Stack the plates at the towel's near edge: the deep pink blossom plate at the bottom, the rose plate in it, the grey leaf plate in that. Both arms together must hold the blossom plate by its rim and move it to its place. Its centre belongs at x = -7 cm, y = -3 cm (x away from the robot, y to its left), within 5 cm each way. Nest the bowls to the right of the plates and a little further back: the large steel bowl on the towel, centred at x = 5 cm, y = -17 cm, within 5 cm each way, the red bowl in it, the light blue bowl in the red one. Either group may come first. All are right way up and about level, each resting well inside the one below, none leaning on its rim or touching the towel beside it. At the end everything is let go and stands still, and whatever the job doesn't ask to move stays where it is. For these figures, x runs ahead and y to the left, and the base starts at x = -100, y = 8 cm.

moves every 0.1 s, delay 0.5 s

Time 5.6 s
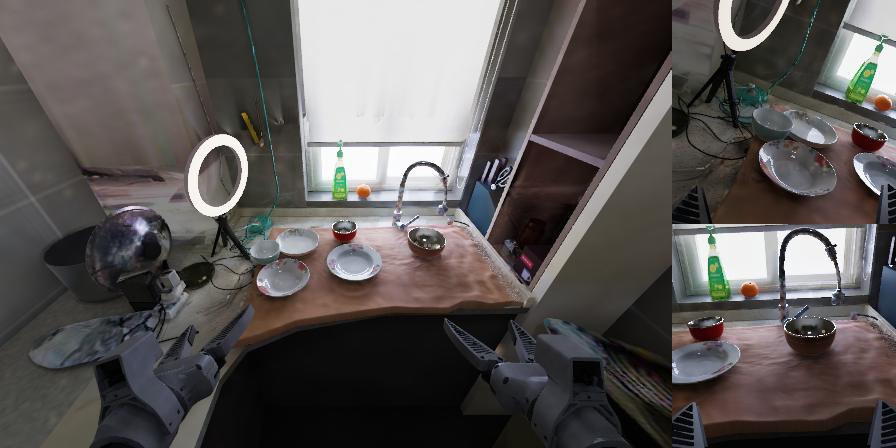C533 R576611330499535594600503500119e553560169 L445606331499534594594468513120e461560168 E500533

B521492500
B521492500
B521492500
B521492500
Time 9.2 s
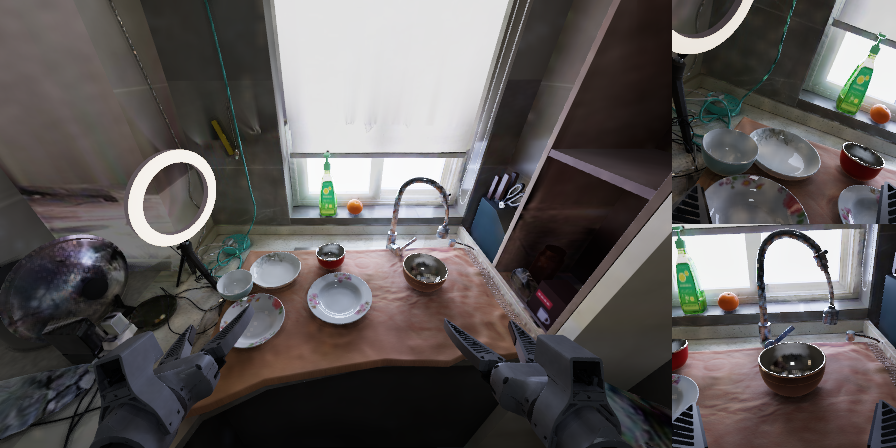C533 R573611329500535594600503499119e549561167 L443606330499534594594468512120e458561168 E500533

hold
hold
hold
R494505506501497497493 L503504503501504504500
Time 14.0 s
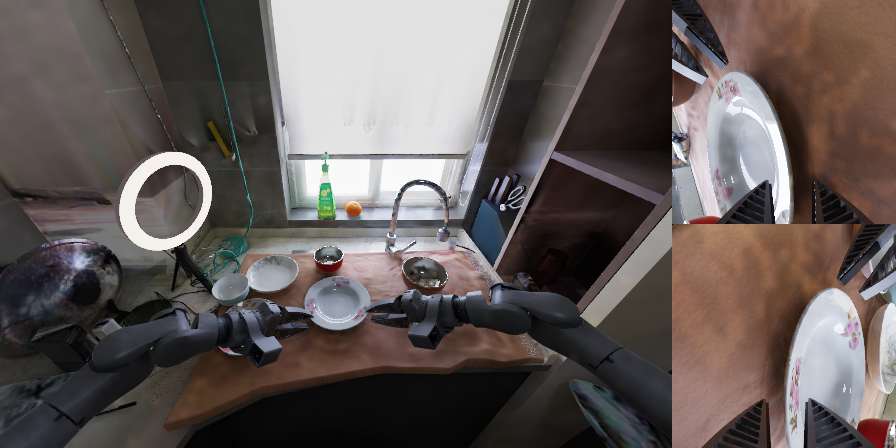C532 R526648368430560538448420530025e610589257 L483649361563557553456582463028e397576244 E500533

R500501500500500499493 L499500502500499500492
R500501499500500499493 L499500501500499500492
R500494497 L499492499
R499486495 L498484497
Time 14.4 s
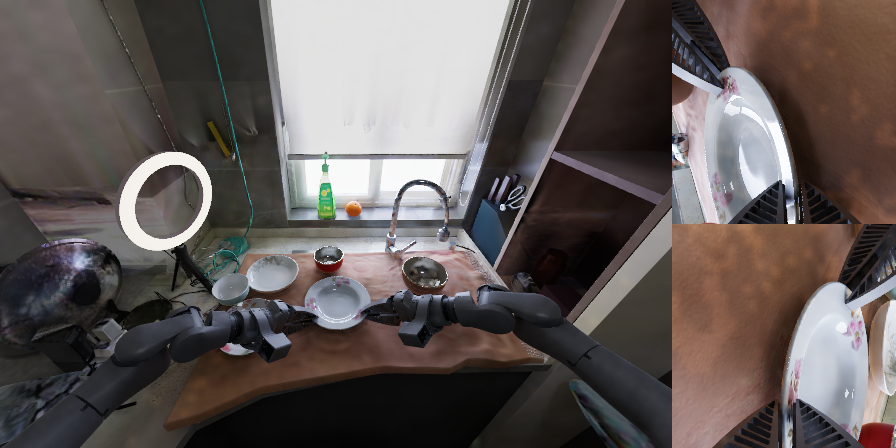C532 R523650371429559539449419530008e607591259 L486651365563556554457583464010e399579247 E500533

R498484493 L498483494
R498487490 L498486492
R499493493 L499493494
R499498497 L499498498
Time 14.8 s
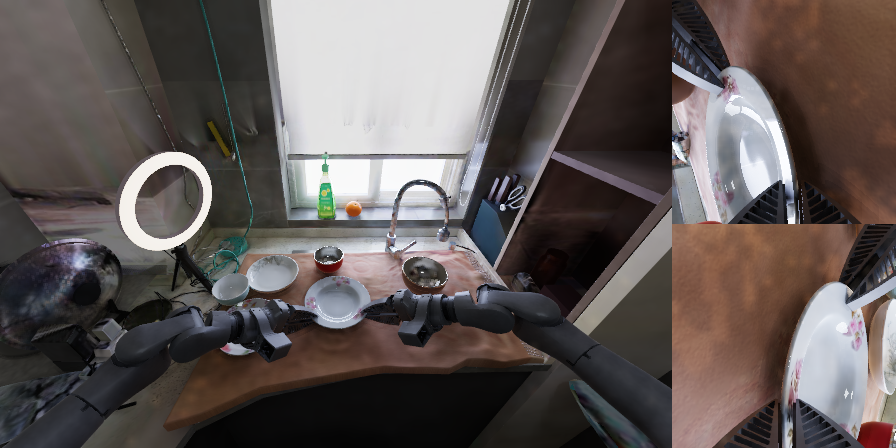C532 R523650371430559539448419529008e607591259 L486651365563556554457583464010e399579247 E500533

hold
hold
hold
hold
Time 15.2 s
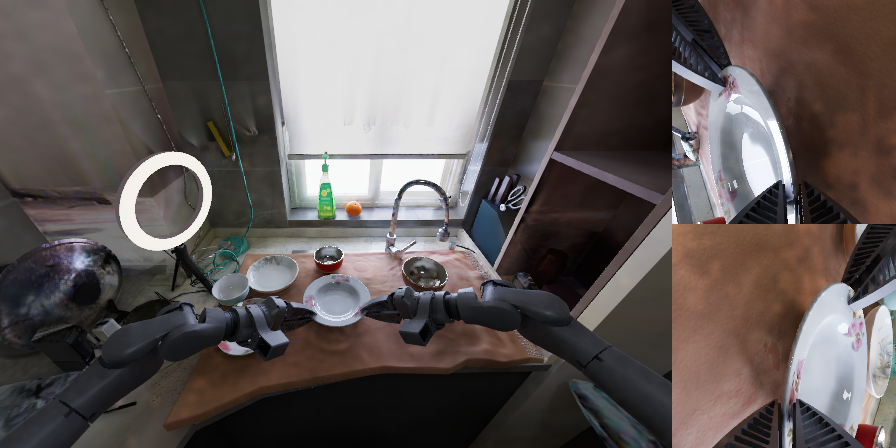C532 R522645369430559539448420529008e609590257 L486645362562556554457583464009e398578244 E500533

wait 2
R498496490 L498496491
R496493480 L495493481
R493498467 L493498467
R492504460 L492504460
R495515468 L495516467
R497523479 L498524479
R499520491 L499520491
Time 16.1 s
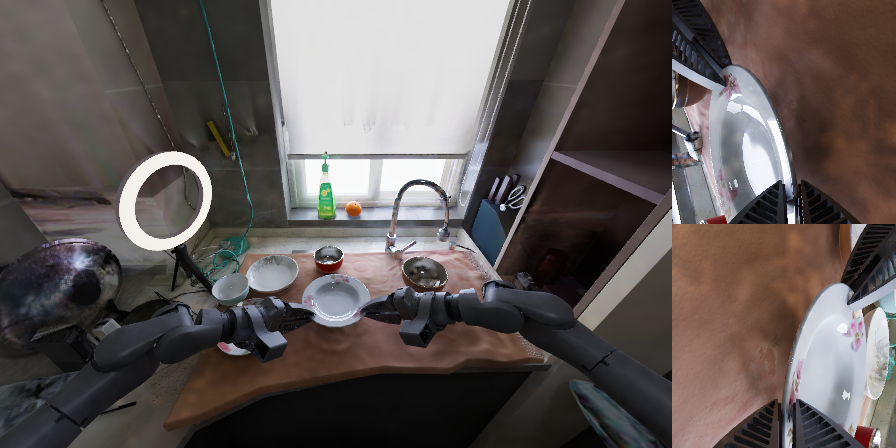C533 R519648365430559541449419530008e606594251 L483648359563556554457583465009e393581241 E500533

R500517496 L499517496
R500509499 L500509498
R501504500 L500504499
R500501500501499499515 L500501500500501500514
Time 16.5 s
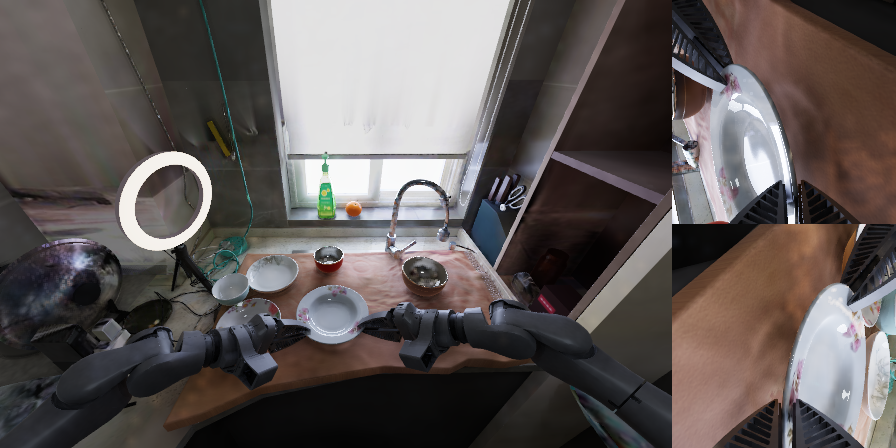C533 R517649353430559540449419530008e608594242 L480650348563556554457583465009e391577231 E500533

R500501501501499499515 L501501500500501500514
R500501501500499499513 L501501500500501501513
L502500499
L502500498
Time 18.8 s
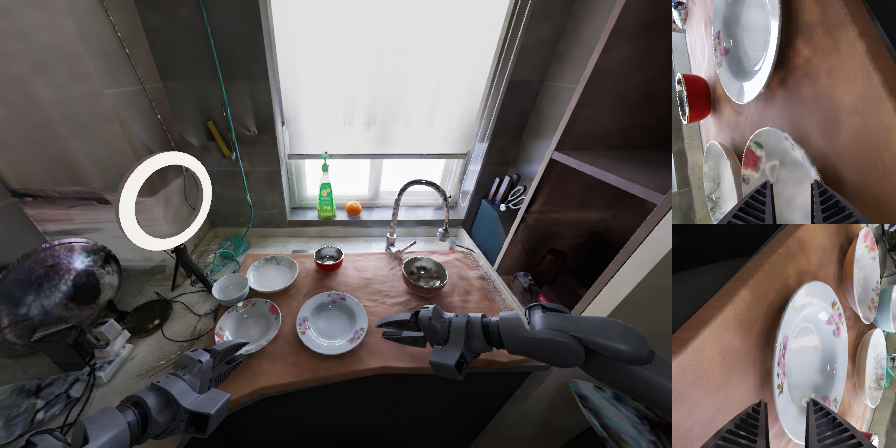C533 R530643348430559540449419529027e617586235 L442644332525557578481582446026e403566189 E500533

L497501499
L497501500
L497501500
L498500500
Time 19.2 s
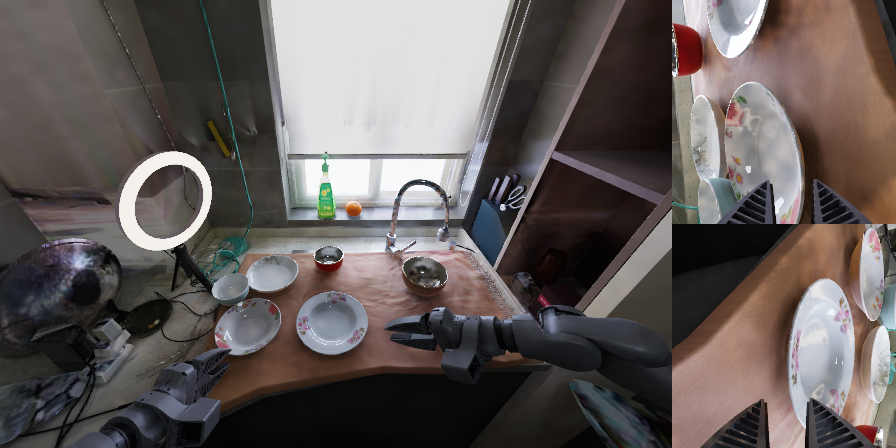C533 R534644346430559540449419530027e618584234 L435646329515557581489582444026e409566183 E500533

L499500500
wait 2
L500507506
L501514512
L501515519
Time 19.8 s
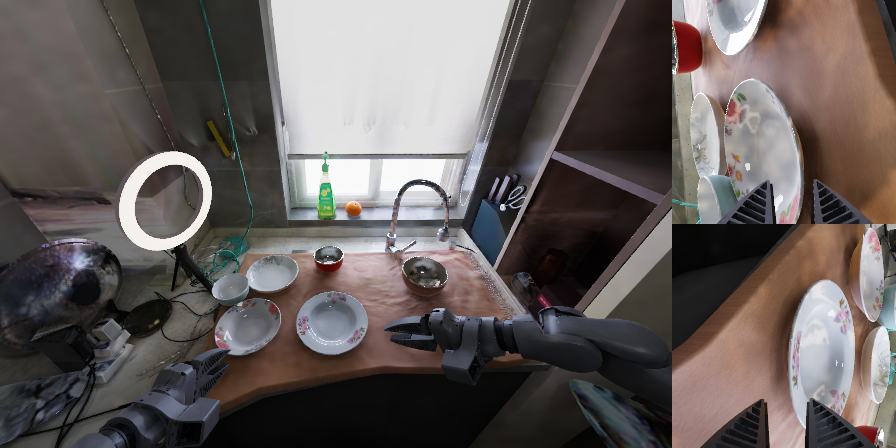C533 R534644346430559540449419530027e619583234 L434646329514557581489582444026e409566183 E500533

L501513521
L501511518500500500492
L500509514500500500492
L500504509500500501478
L499500504501500501483
hold
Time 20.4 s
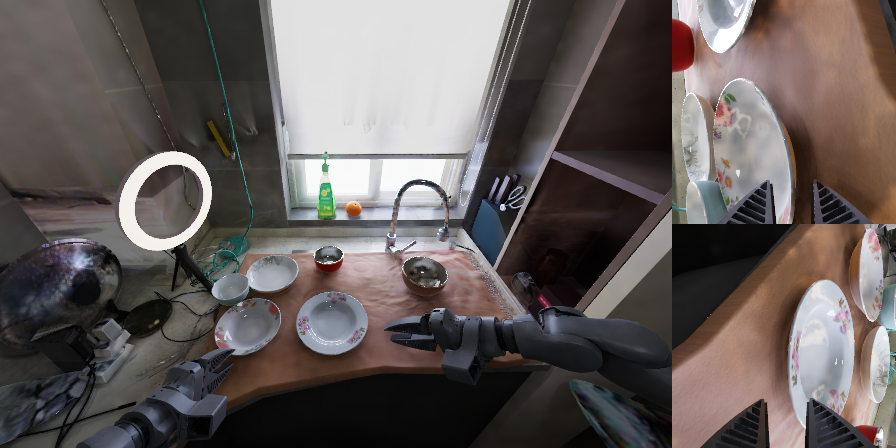C533 R534644346430559540449419530027e619583234 L435652333514558580490582443026e409571187 E500533

L500498502
L501499501
L502488499
L504478496
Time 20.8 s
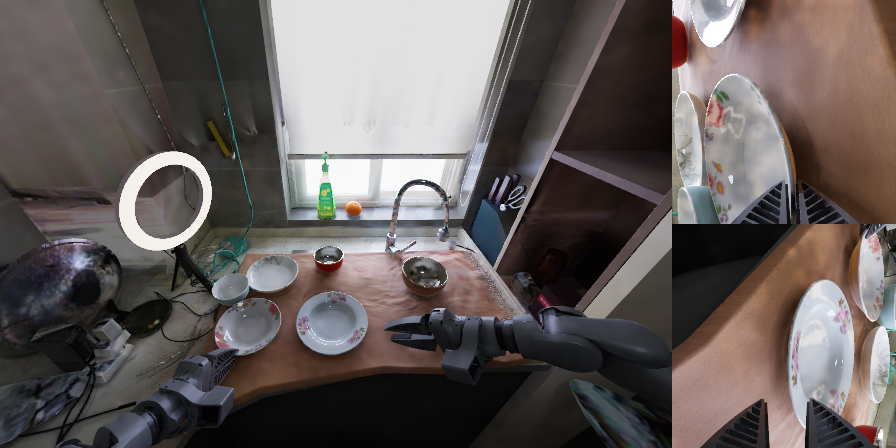C533 R534644346430559540449419530027e619583234 L435655337514558580489582443005e408575191 E500533

L504476493
L506481491
L503489494
L501496497
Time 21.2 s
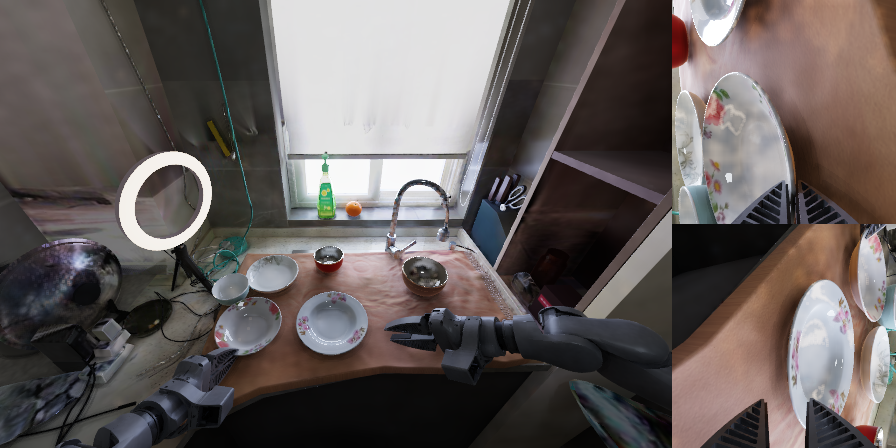C533 R534644346430559540449419530027e619583234 L435655337514558581489582443005e408575191 E500533

hold
hold
L500498501
L500498501
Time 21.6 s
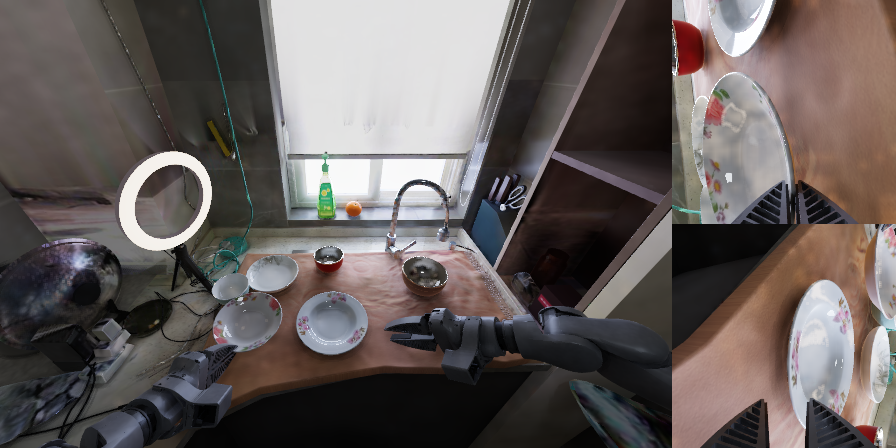C533 R534644346430559540449419530027e619583234 L437647335514557581488582444005e408572188 E500533

hold
hold
hold
hold
L509497502500503500496
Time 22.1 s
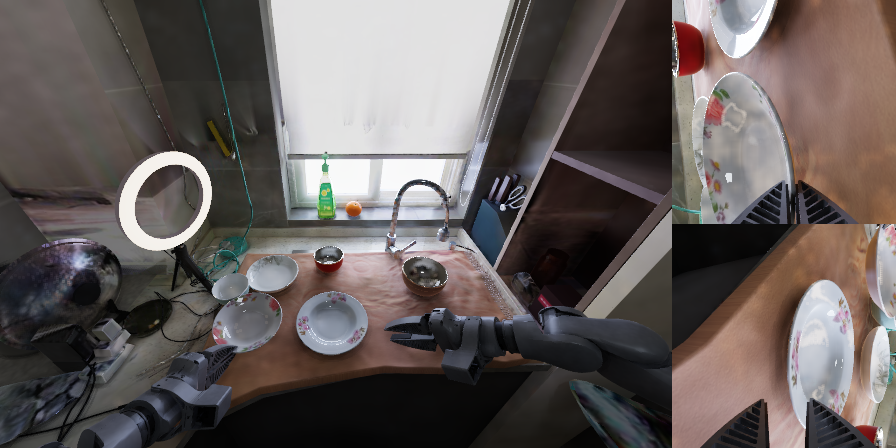C533 R534644346430559540449419530027e619583234 L437647334514557581489582444005e409571187 E500533

L517494504500506500496
L534491508500511501496
L546490511500515501496
L555491513501518501496
L557493515502518502496
L558498516501518502496
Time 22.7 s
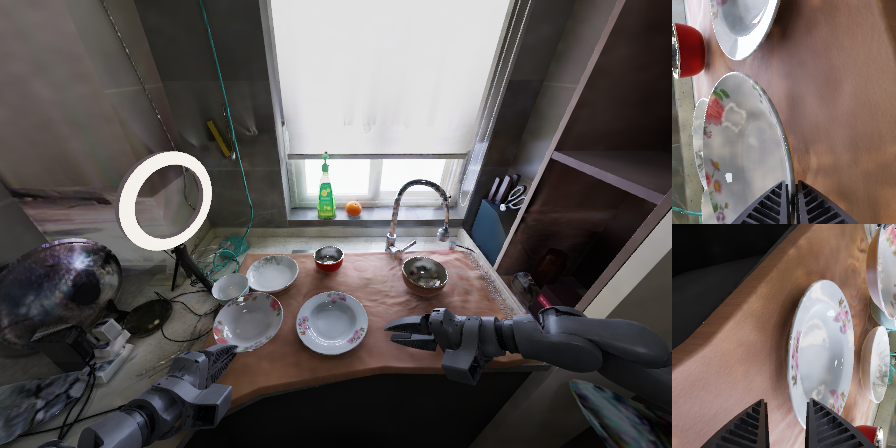C533 R534644346430559540449419530027e619583234 L439646335515558580488582444005e408571188 E500533

L556499518501519502496
L550502518502517502496
L545505517502515502496
L529512512501510502496
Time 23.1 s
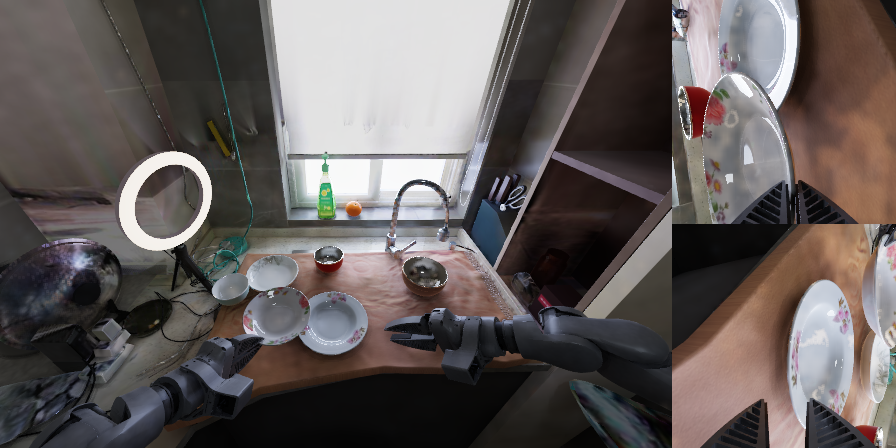C533 R534644346430559540449419530027e619583234 L456643338530558576477582447005e402574197 E500533

L514517510502505502496
L505516505
L502513502
L501507500
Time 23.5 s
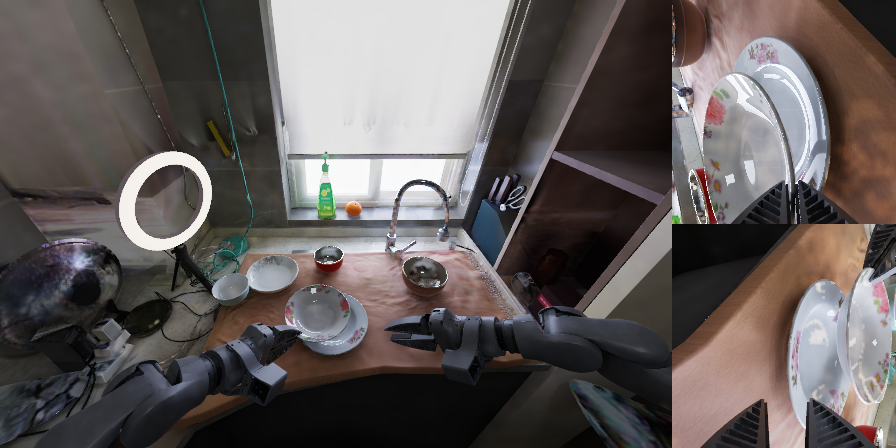C533 R534644346430559540449419530027e619583234 L478645343546558567464581454005e398580214 E500533

L502503499
L503498501500501500514
L504497502500501500513
L504497501500501500512
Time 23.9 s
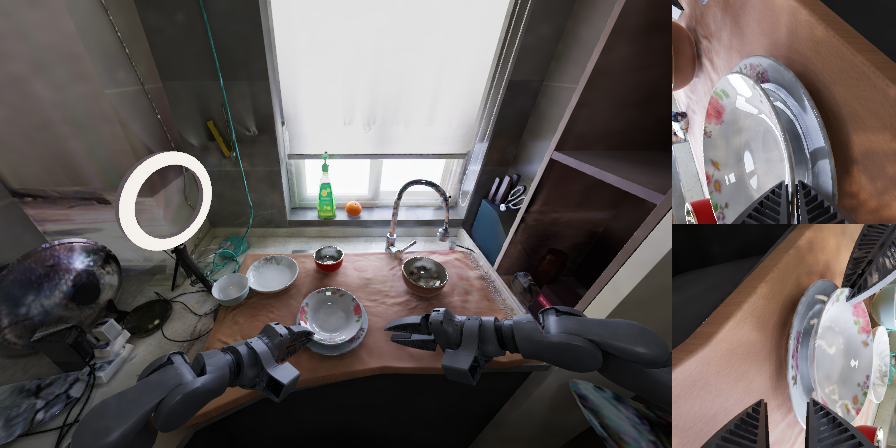C533 R534644346430559540449419530027e619583234 L483650346549558565460581458005e398584221 E500533

L503500499
L503501498
L503501498
L503501498
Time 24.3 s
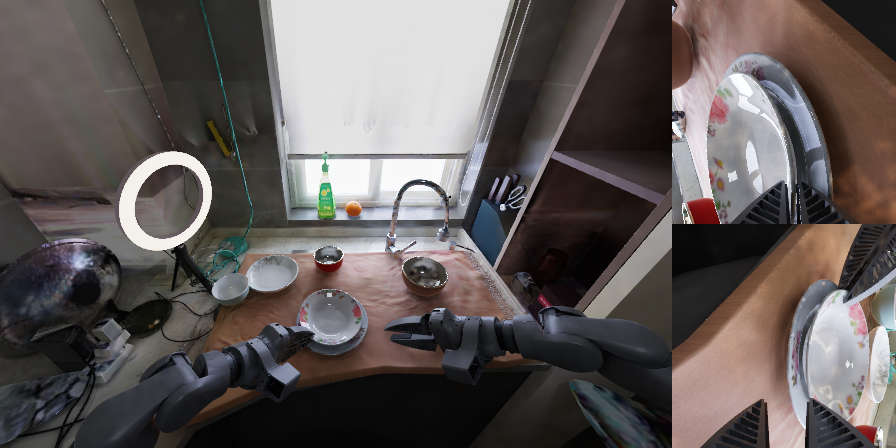C533 R534644346430559540449419530027e619583234 L483651347549558565460581458011e398584222 E500533

L503501498
L502501498
hold
hold
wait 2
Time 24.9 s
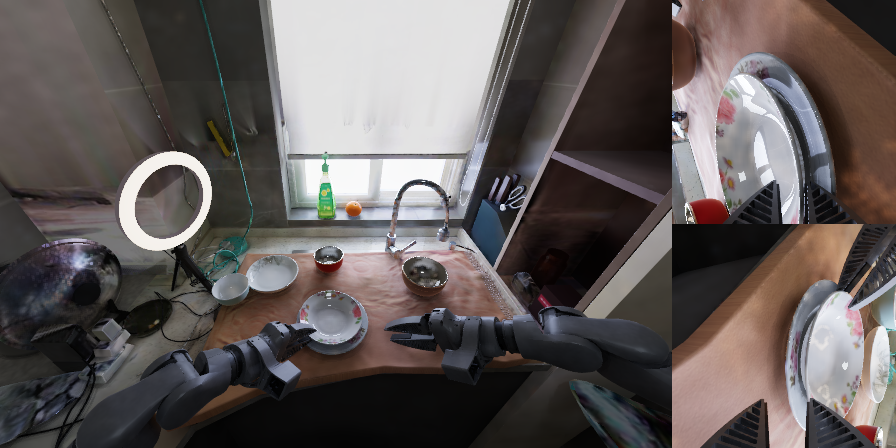C533 R534644346430559540449419530027e619583234 L484650347550558565460581458017e398584222 E500533

hold
L495493494
L490486487
L484483492499498500500
L480483499497495501500
L468481520495489501500
L459479535494485501500
L452486548495483501507
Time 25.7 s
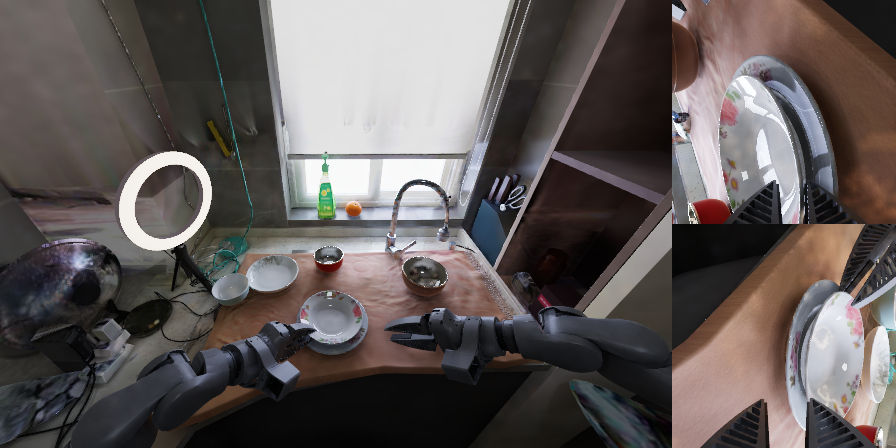C533 R534644346430559540449419530027e619583234 L483648346550558565460582459017e398583221 E500533

L449495552496482501507
L448504552495481501507
L448506552494482501500
L453506547495484502500
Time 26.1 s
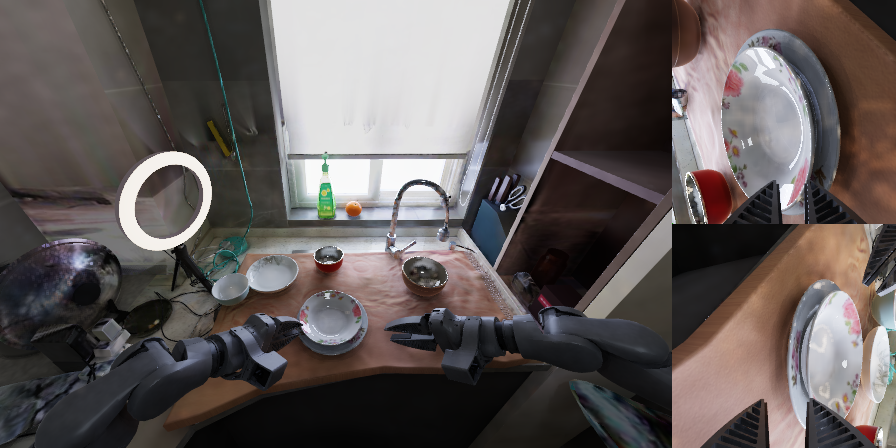C533 R534644346430559540449419530027e619583234 L473642348543563565463578450017e396581220 E500533

L459505541497486502500
L470504529498489501500
L478503520499492500500e497496519
L488501511499496500500e495494511
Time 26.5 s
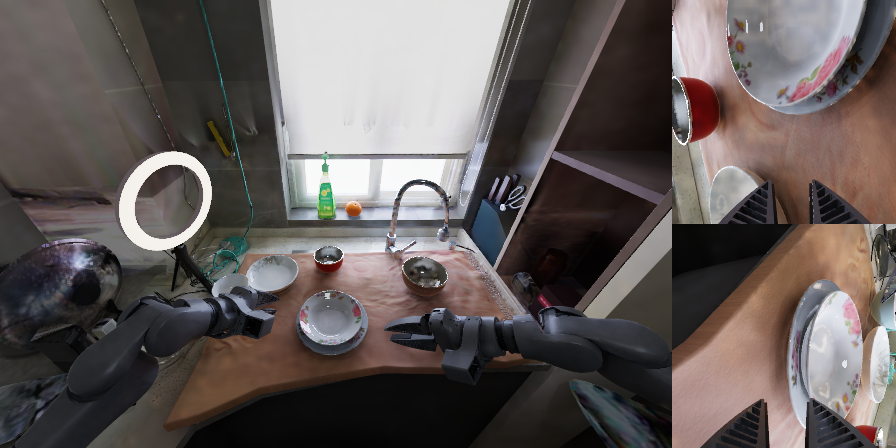C533 R534644346430559540449419530027e619583234 L455643366526569568475572435025e398586232 E500533

L492499505
L497499502
L498501500
L498501500
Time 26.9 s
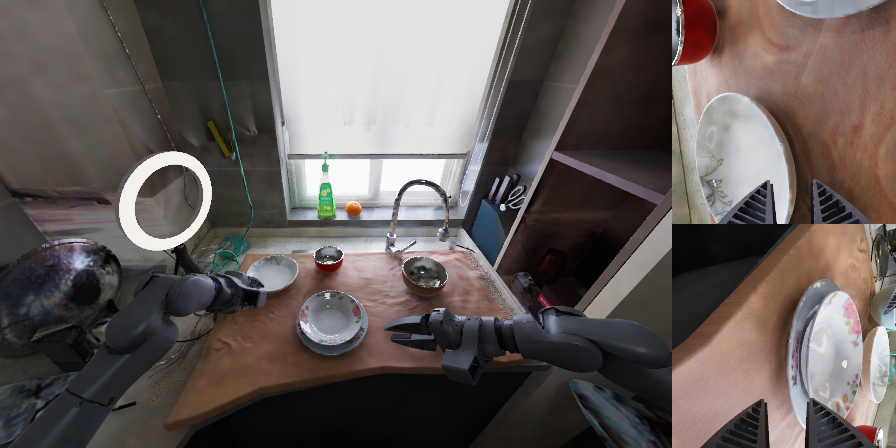C533 R534644346430559540449419530027e619583234 L442646379513573567485568428026e400589244 E500533

L498501500
hold
hold
hold
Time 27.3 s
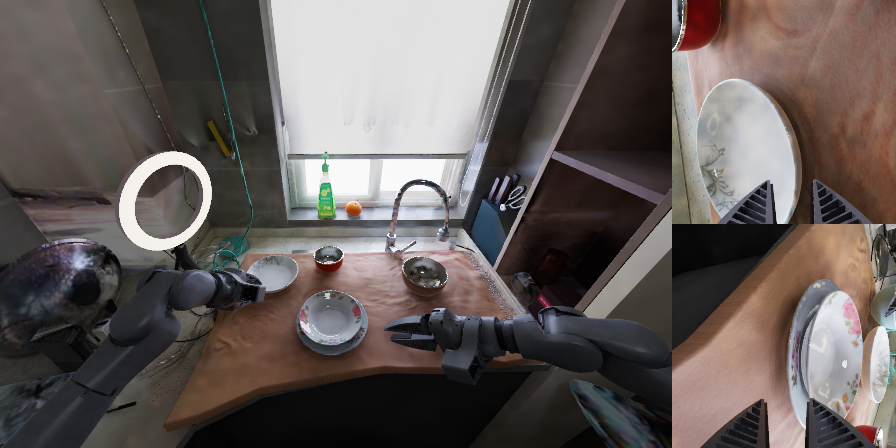C533 R534644346430559540449419530027e619583234 L440646381512573567486568428026e399588247 E500533

hold
L501508506
L503515511
L503517516
L502516518
L501513514501500501493
L500510510502500501493
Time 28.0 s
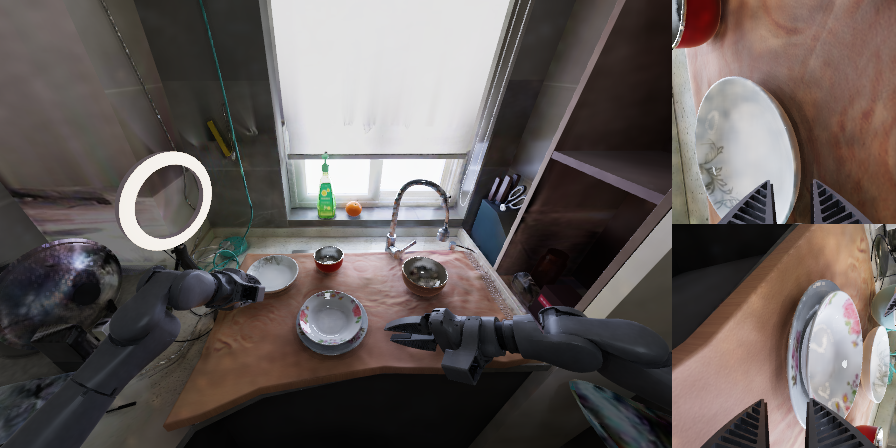C533 R534644346430559540449419530027e619583234 L440647382512574567487568428026e399588247 E500533

L501505505501501500478
L501502502500501500483
L501499501500501500494
L501499500500500500494
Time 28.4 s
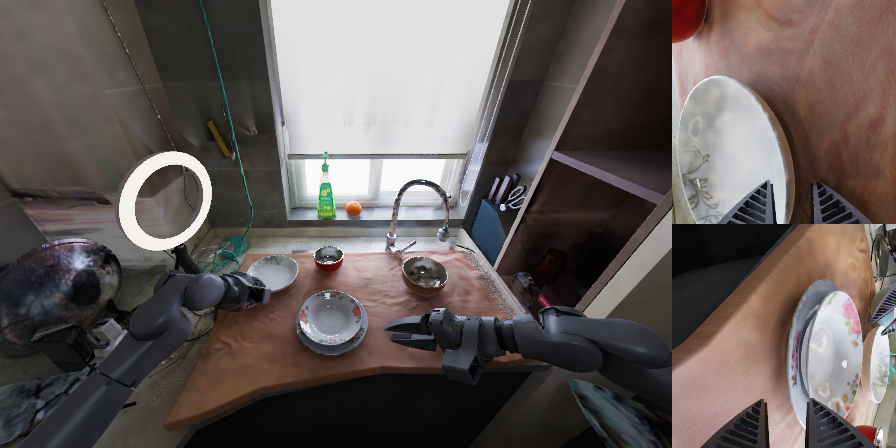C533 R534644346430559540449419530027e619583234 L441654386511574566487567427024e401589252 E500533

L501499500501500500494
L503489502
L505478503e495494506
L506474507e495493510
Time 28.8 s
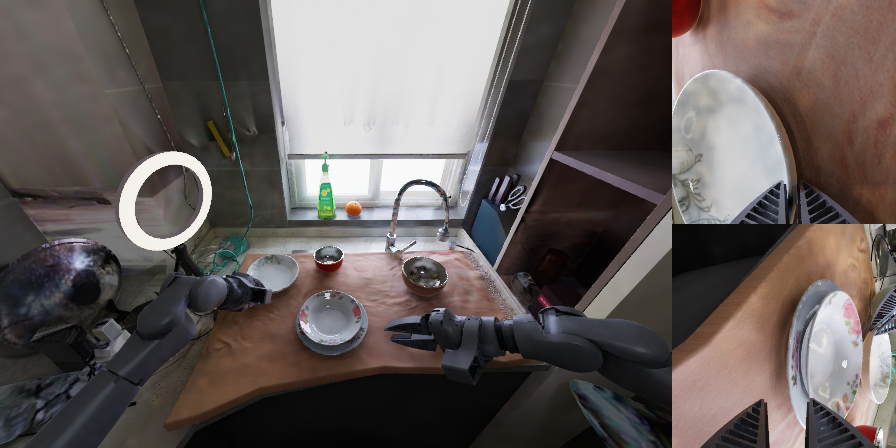C533 R534644346430559540449419530027e619583234 L441656388511573567487568428007e402589253 E500533

L507476508
L505485506
L502492504
L500497502
L500497502
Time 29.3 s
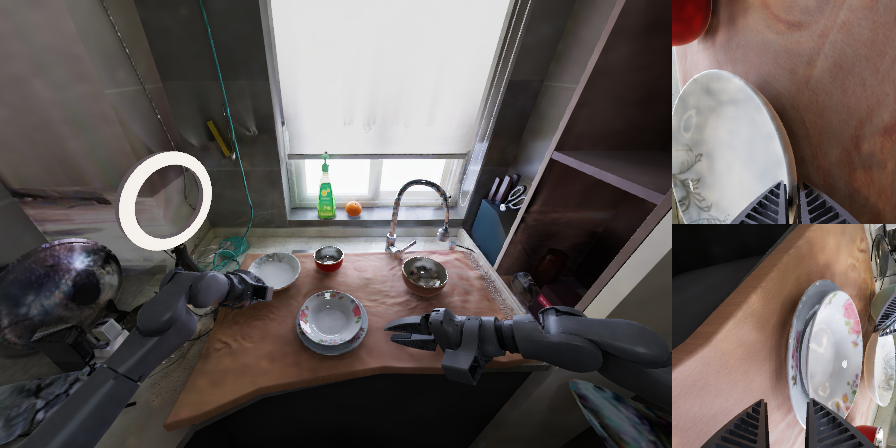C533 R534644346430559540449419530027e619583234 L442652388512574567487568428007e402589254 E500533

L500498501
hold
hold
hold
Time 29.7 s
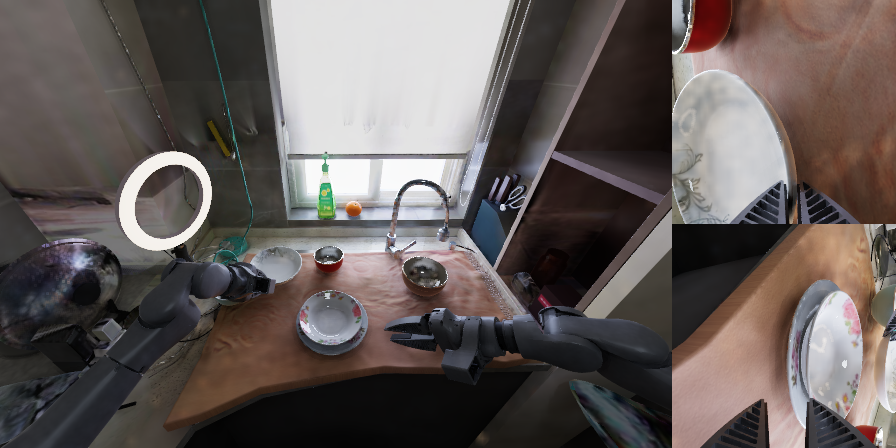C533 R534644346430559540449419530027e619583234 L444648390512573567487568428007e401588256 E500533

hold
L504497494499504500494
L509494488499507500494
L518491476499513501494
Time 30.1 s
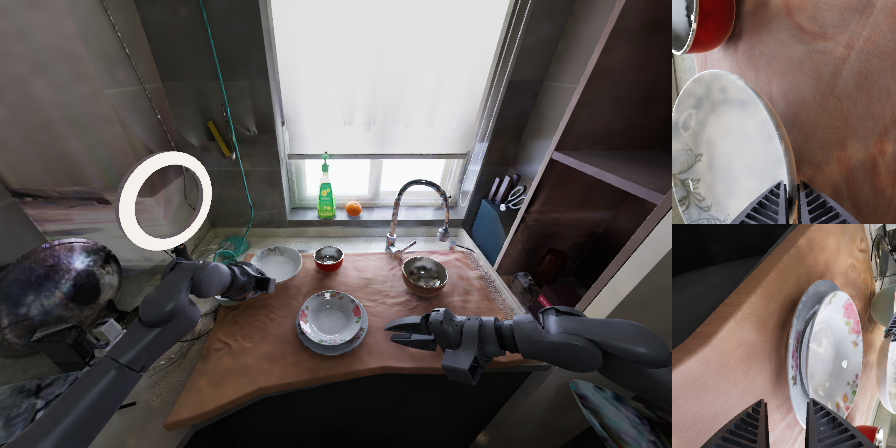C533 R534644346430559540449419530027e619583234 L444648390512573567487568428007e401588256 E500533

L525490466499517501494
L529492460498521501494e476475484
L531495457497522501494e476471488
L530496459498522501494
L533497460499522501494
L535499461499522500494
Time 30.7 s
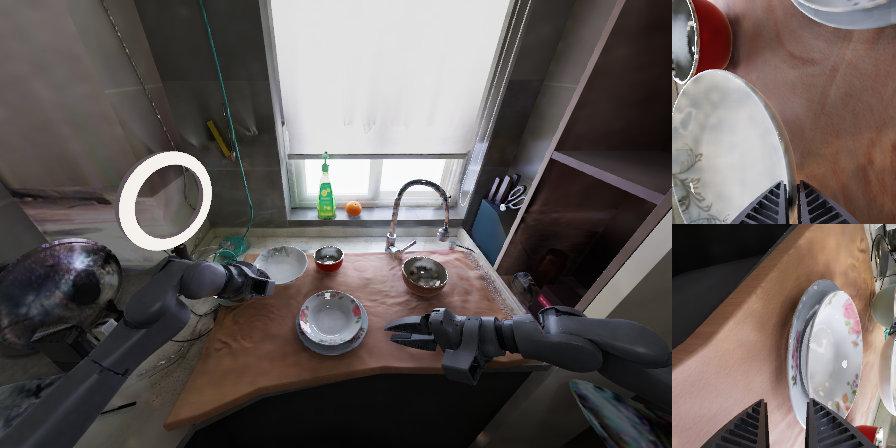C533 R534644346430559540449419530027e619583234 L449644384519573565479568430007e397584253 E500533

L535498462498522500494
L531502467498520500494e493484510
L527504472499517501494e495488512
L517509484500511501494
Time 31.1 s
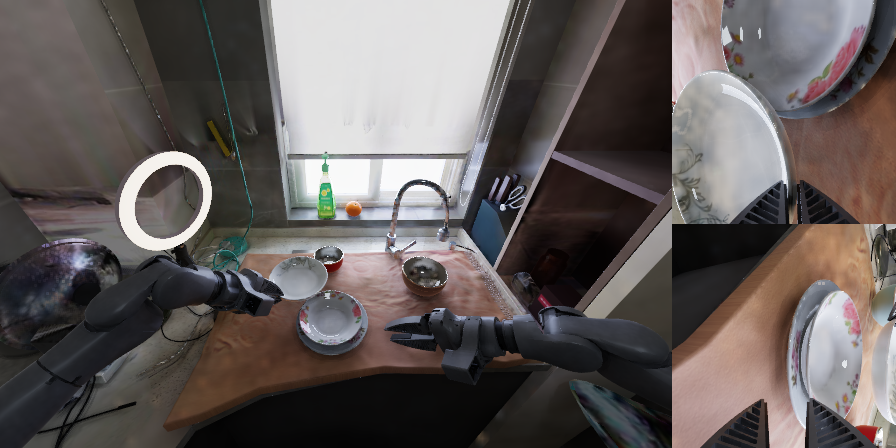C533 R534644346430559540449419530027e619583234 L461641369537575555459566438007e390576249 E500533

L511514491500507500494
L503515497500503500494
L501511499
L500505500
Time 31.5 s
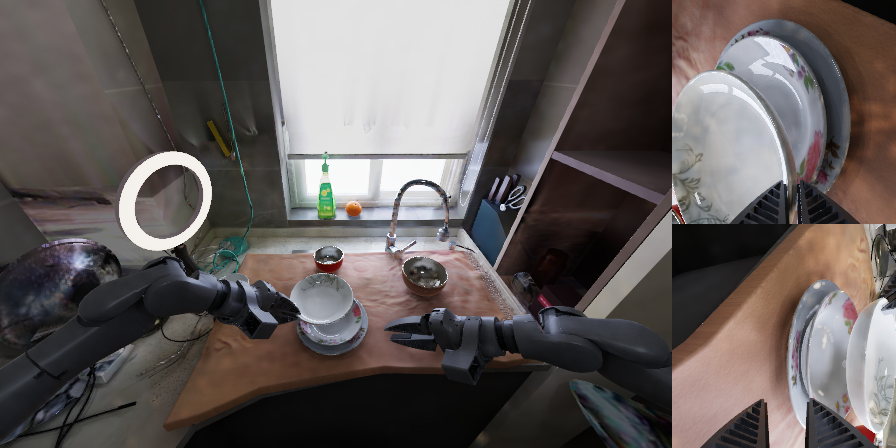C533 R534644346430559540449419530027e619583234 L474642355551576541442565451007e387571250 E500533

L501502499
L502499500500501500514
L503497502500501500513
L502498501500500500512
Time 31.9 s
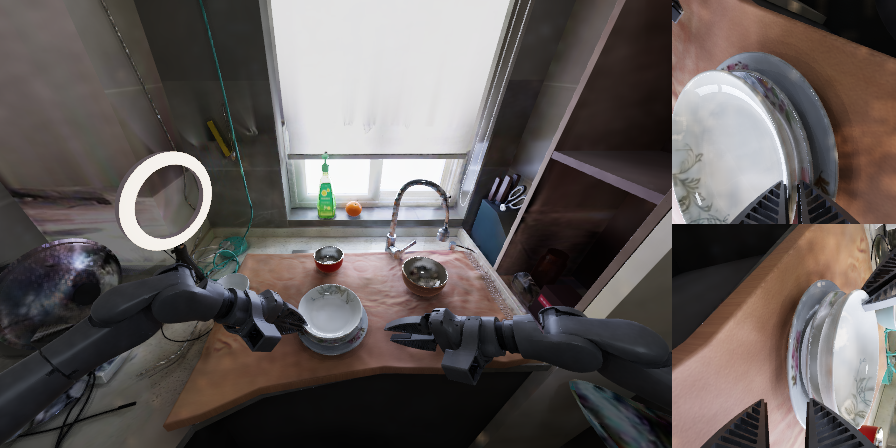C533 R534644346430559540449419530027e619583234 L478647351553576537438565455007e387570252 E500533

hold
hold
hold
hold
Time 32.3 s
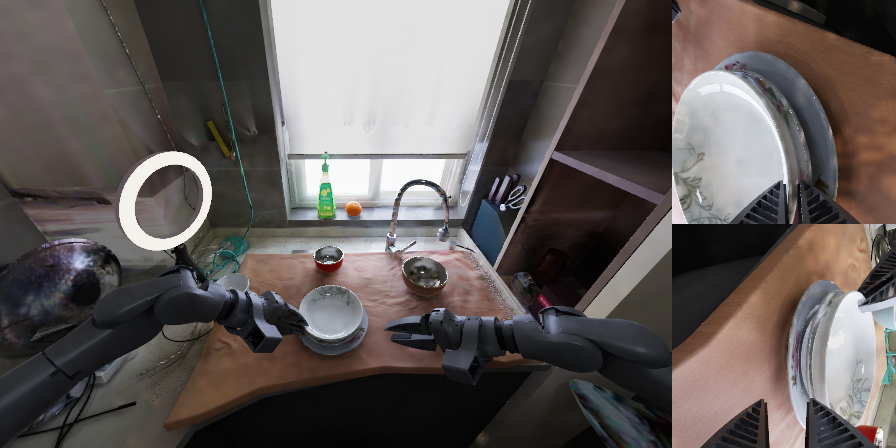C533 R534644346430559540449419530027e619583234 L479647352554576537438565456013e388571253 E500533

hold
hold
hold
hold
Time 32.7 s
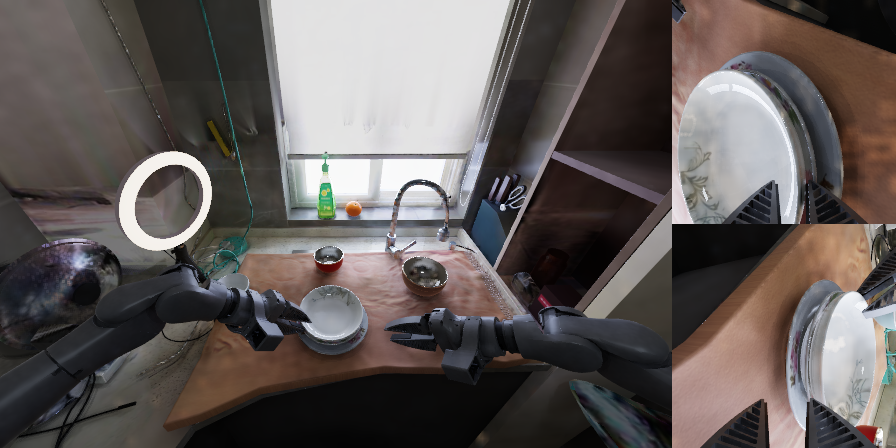C533 R534644346430559540449419530027e619583234 L479647352554576537438565456019e388571253 E500533

R504499505497503502500 L498497499
R508498510494507504500 L497494498
R515497518489513507500 L495491496
R520496524485517510500 L494489494
R524495528483520512500 L493489493
R525494529482521512500 L494489492
R525493529482522512500 L495490493499501500506
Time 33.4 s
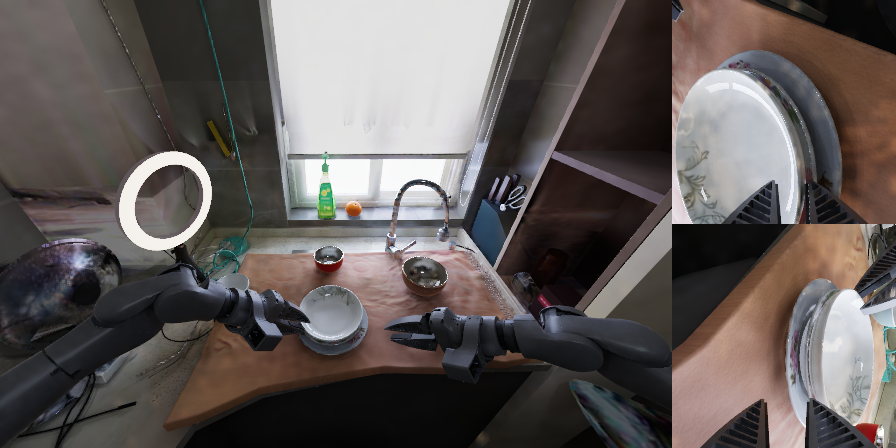C533 R535644347430559540452419534027e618584234 L478646352554576537438565456019e388571253 E500533

R525491529482522512500 L497492493499501500506
R524491527482521513500 L498493494500501500509
R524490527482521513500 L500494492500501500506
R524492528482521513500 L500495492500501500505
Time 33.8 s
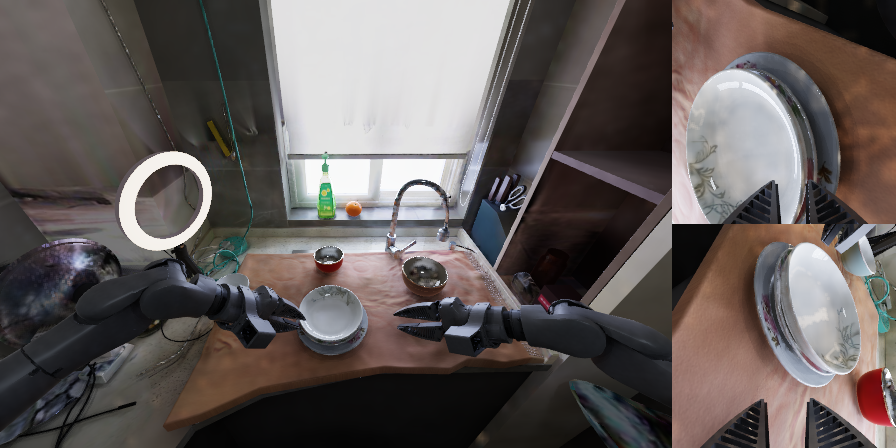C533 R543642355431557544475424560027e618584235 L476641350554576537439565456019e386568251 E500533

R523494527482521513500 L500497493
R523496528482521513500 L500499495
R523499527482521512500 L501499497
R519500524484518511500 L502499498
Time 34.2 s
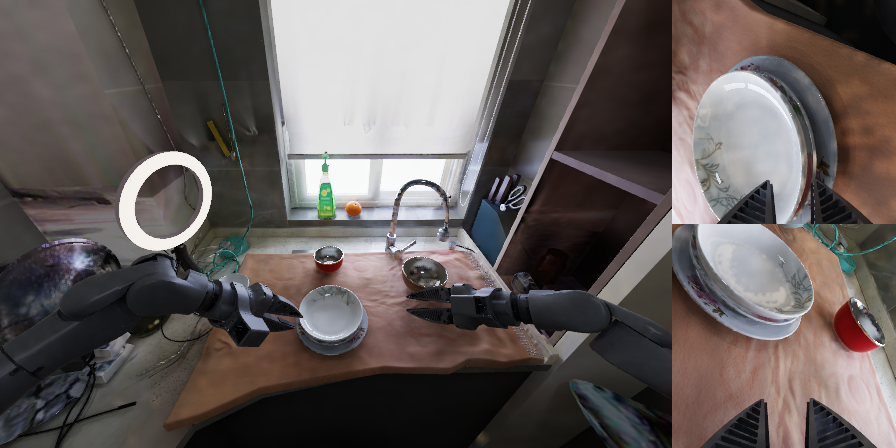C533 R553639365434557549509441581027e616586237 L474638349554576537438565456027e384565249 E500533

R515502520486515510500 L502499499
R511502515490511507500
R508501511493508505500
R503500506496504503500
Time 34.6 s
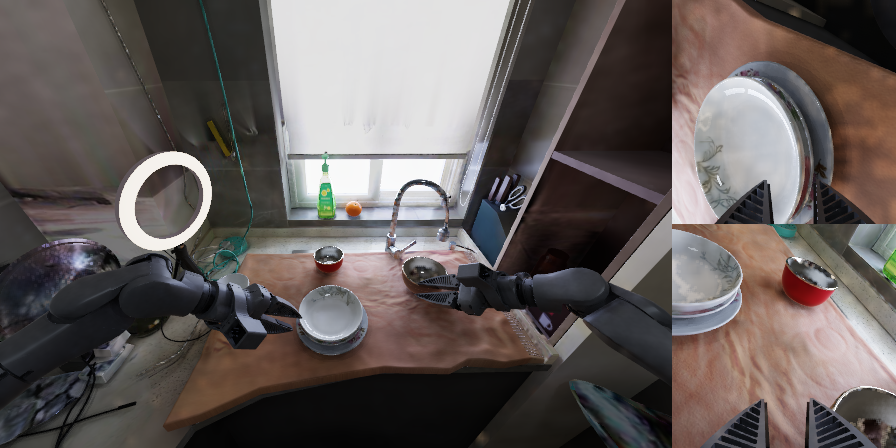C533 R562638375439559553542468585027e614589242 L473637347554576537438565456030e384564247 E500533

R500500502
hold
hold
hold
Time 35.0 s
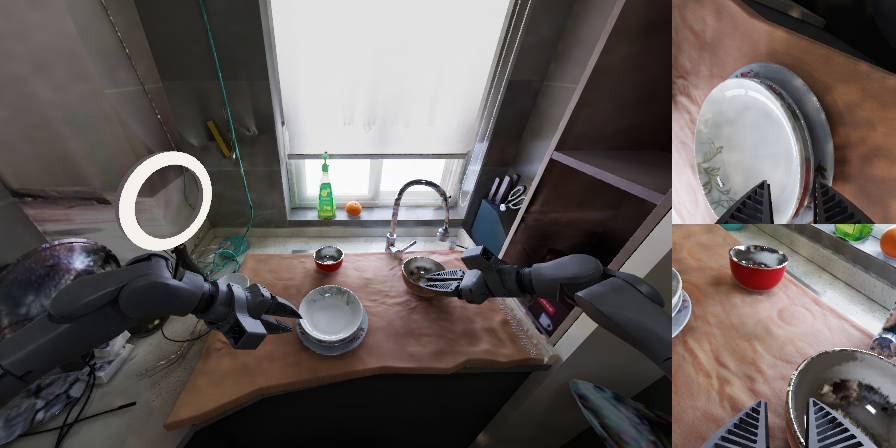C533 R569639382442561554561488579027e612590249 L474637347554576536438565456030e384564247 E500533

hold
hold
hold
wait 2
R494506504
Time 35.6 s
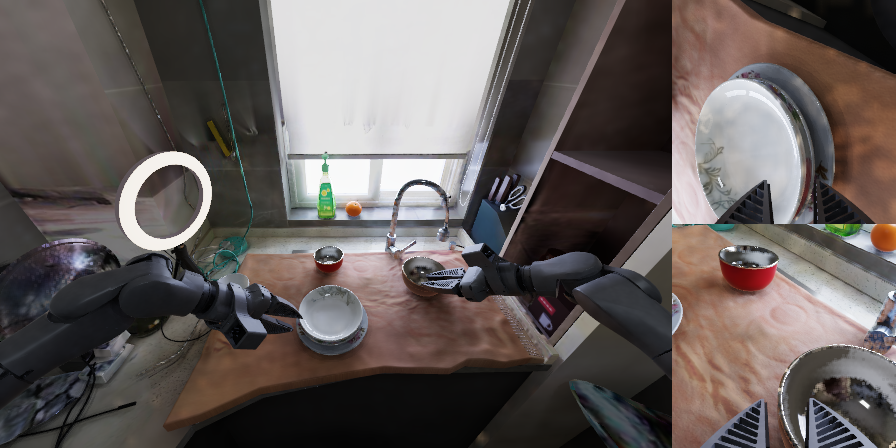C533 R569639383442561554563491577027e611590251 L474637347554576536438565456030e384564247 E500533

R488512508
R487514514
R489513517
R491508516502500499491
R494505513502500499491
R498502509502500499477
R501499505502500500483
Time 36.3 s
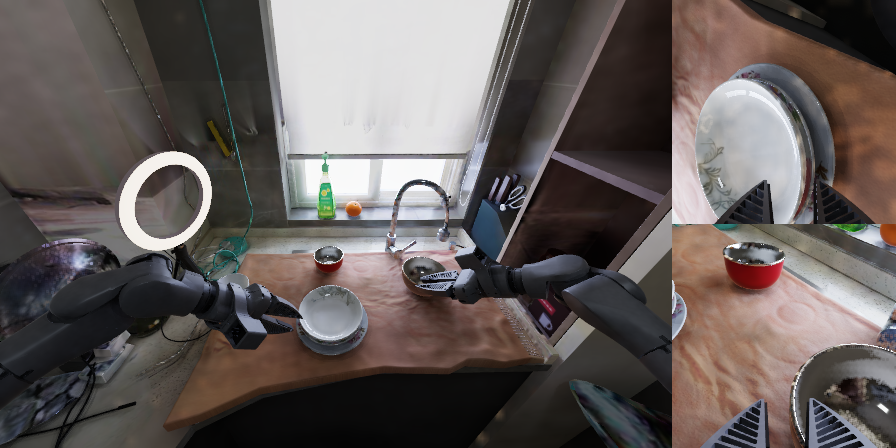C533 R565643384441562553562493578027e609592253 L474637347554576536438565456030e384564247 E500533

R502499503501500499495
R502499502501500499495
R502499502501500499495
R500489501
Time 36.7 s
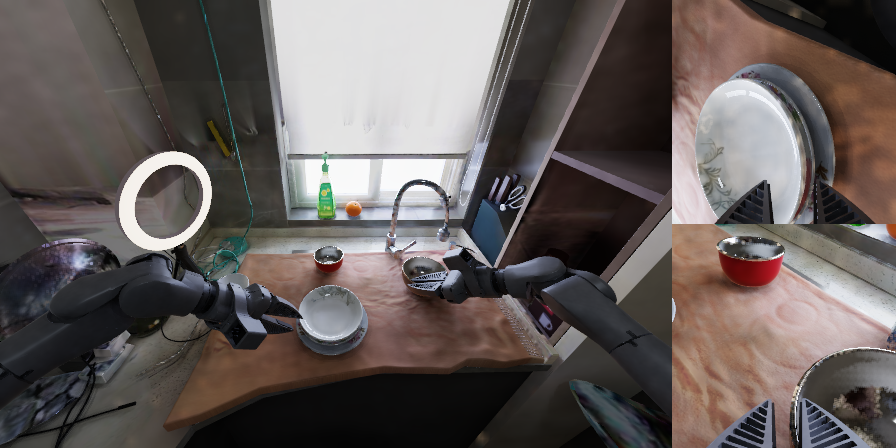C533 R561647388441561553562493578011e606594256 L474637347554576536438565456030e384564247 E500533

R498479501
R495478499
R492481497
R494488498
R499496500
